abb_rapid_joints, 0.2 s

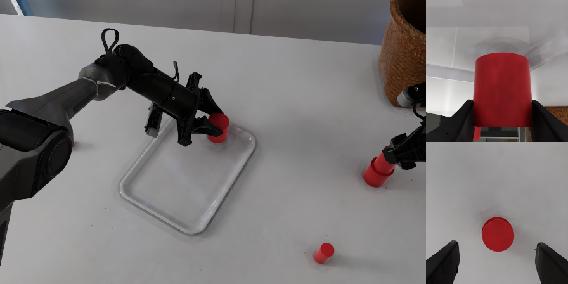R joints -9 98 -69 22 50 -52, 396 -316 145, 36 20 -91, 47 -88 0, 66. L joints -15 140 -107 -59 63 -79, 464 23 60, 2 -74 -67, 100 2 0, 44. Camera 0 -29 730, 53 7 -85, 13 -99 0
T_ROB_R: MoveAbsJ [-9.3,98.1,-69.2,22.1,49.6,-52.0], vmax, fine, tool0;
T_ROB_R: g_MoveTo 65.7;
T_ROB_L: MoveAbsJ [-14.6,139.8,-106.7,-59.0,62.8,-78.6], vmax, fine, tool0;
T_ROB_L: g_MoveTo 44.0;

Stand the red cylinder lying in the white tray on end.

T_ROB_R: g_MoveTo 65.3;
T_ROB_L: MoveAbsJ [-14.7,139.7,-106.8,-60.6,64.2,-77.6], vmax, fine, tool0;
T_ROB_L: g_MoveTo 32.8;
